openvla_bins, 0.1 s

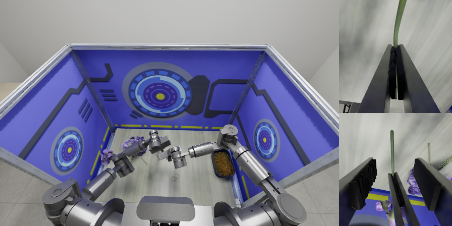R -33 335 1161, -22 39 89, -90 28 -34, 40. L -55 315 1208, 17 60 78, 90 -42 13, 2. Camera 1312, -2 -67 -75

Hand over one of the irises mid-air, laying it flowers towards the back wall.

128 131 134 128 128 128 107 128 128 128 128 128 128 0
